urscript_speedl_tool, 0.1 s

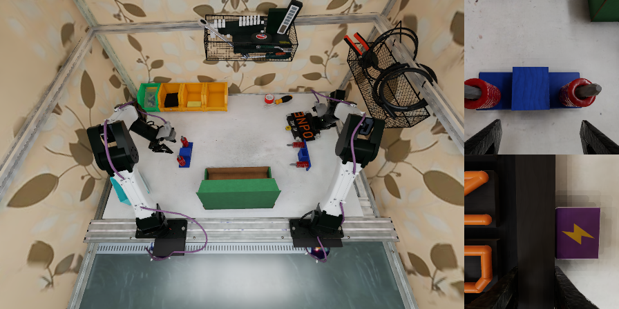R 401 812 603, -6 94 34, 99 0 17, 24. L -302 747 463, 60 80 -10, -6 -7 -100, 59. Camera 840, -3 87 49, 100 4 0

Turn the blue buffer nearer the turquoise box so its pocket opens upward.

speedl(in_tool([0.000, 0.000, 0.000, 0.00, 0.00, 0.00]), a=5) # right
rq_move(255) # right
speedl(in_tool([-0.050, -0.007, 0.054, 0.02, 0.02, 0.03]), a=5) # left
rq_move(88) # left
